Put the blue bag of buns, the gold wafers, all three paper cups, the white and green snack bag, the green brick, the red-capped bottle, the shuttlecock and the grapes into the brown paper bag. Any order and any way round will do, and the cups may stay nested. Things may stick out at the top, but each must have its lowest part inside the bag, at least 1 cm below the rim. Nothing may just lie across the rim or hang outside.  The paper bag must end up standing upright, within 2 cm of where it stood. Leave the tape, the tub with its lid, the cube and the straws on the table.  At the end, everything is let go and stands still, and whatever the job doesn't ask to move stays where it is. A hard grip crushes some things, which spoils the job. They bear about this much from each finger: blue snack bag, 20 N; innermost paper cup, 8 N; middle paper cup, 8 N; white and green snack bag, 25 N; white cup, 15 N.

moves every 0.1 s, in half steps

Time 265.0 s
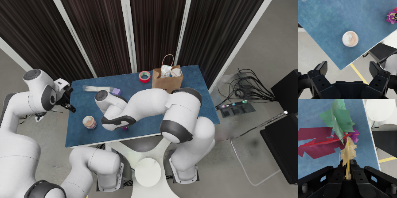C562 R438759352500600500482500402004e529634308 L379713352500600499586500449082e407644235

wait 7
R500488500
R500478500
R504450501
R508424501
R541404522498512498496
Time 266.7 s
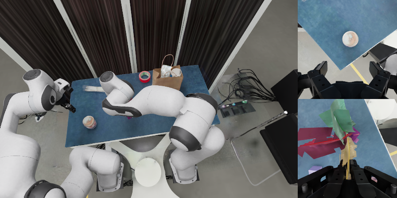C562 R452736369502600503462503408004e539630299 L379713352500600499586500449082e407644235

R624416550493530503496
R623418548493530505496
R619416547493530505496
R612414548493530505496
R608410550493530507496
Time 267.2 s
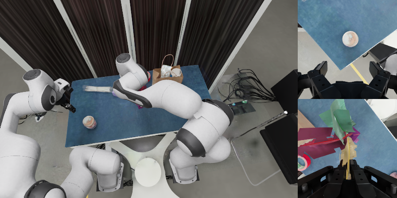C562 R474721384503600503442504419004e546628293 L379713352500600499586500449082e407644235

R602408551493532507496
R598408552495532507496
R593408554495532507496
R591408553495534507496
R591408555493534505496
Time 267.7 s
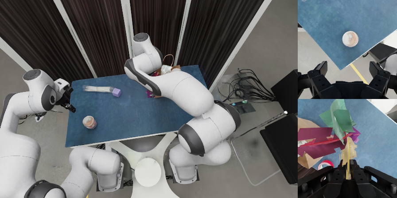C562 R494705399502600503426503433004e549628292 L379713352500600499586500449082e407644235

R591410559493536505496
R590412565495536505496
R578428564495532503496
R567442558493526503496
R557452553494524501496
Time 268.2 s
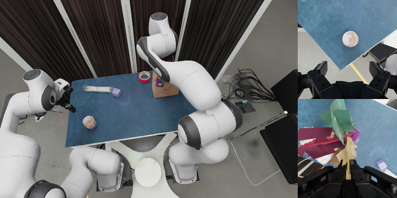C562 R512690412500600503412502452004e550629297 L379713352500600499586500449082e407644235

R535466535494516501496
R537468536494516501496
R545468539494518501496
R556462546496522501496
R548468535496516501496
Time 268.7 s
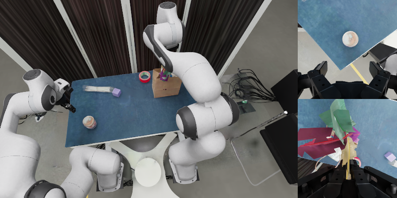C562 R521685422500600503407501464004e550630304 L379713352500600499586500449082e407644235

R551474540496516501496
R553478540496518501496
R560480547496522501496
R567488552496524501496
R567496552496524501496
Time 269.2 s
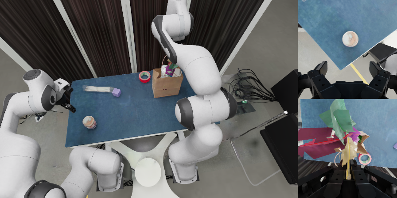C562 R533682431500600503402501479004e550632312 L379713352500600499586500449082e407644235

R555500542496520501496
R544506532496516501496
R533506525496514501496
R528504518495510503496
R521500511495508503496
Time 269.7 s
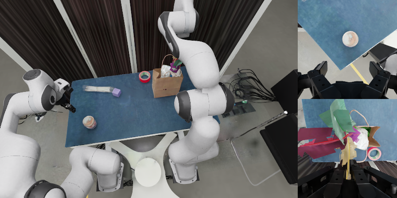C562 R543686439501600502400502490004e551634319 L379713352500600499586500449082e407644235

R517500506497506504496
R514498502497504504496
R510498499497504504496
R510498501
R508498501
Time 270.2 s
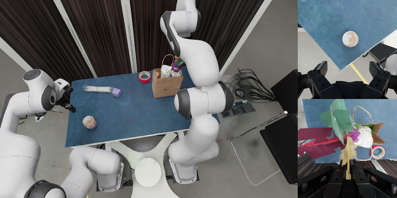C562 R546687441502600502400502495004e551635322 L379713352500600499586500449082e407644235

R508498503497502504496
R508498503
R504496501
R500494498
R499492496
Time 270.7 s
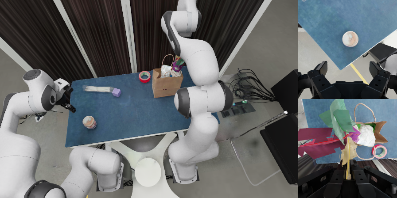C562 R548688443502600501400502496004e551636323 L379713352500600499586500449082e407644235

R497490493
R497490493
R497490492
R495494491
R493496491
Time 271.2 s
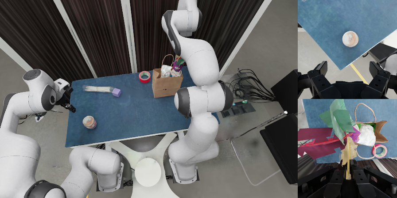C562 R548687443502600501400502497004e551636323 L379713352500600499586500449082e407644235

R493498491
R491498491
R491498491
R491498491
R491498491
R493508489
R497520490
R500544488
R502566484
R502562488
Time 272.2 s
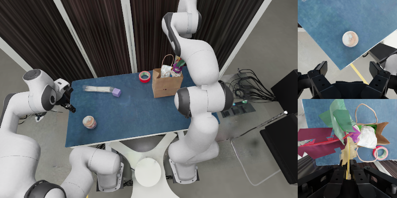C562 R549692442502600499400502497004e551636323 L379713352500600499586500449082e407644235

R500562488503498505496
R500554488503498505496
R498546486505498505496
R498536484505496505496
R498530484505496505496
